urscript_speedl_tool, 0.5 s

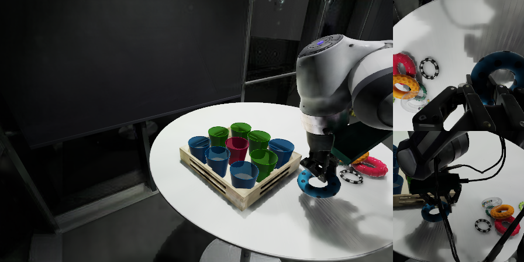R 334 371 402, 33 94 3, -88 31 -36, 29. Camera 448, -2 49 87, 100 4 0

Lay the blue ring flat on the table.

speedl(in_tool([0.048, 0.101, -0.004, -0.24, -0.02, -0.01]), a=5)
rq_move(255)
